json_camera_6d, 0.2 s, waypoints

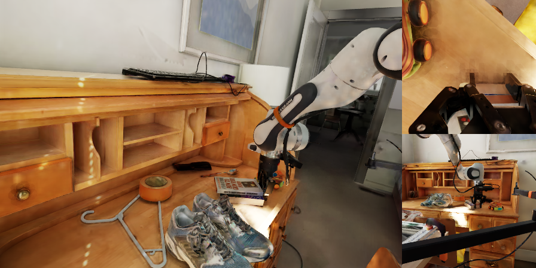R 243 239 913, -10 96 25, 2 26 -97, 45. Camera 456, 10 -96 -26
{"arm": {"position": [0.243, 0.239, 0.913], "rotation": [0.995, 0.088, 0.040, 0.017, 0.257, -0.966], "gripper": 0.045}}

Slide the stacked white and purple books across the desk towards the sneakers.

{"arm": {"position": [0.223, 0.238, 0.917], "rotation": [0.994, 0.089, 0.057, 0.032, 0.260, -0.965], "gripper": 0.046}}
